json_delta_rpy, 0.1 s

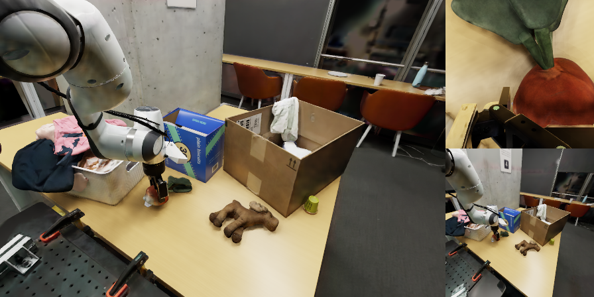R 597 88 29, -1 0 -100, -40 -92 0, 89. Camera 186 -432 635, 73 44 -53, 54 -84 5

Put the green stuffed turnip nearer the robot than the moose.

{"arm": {"grip": 0.95}}
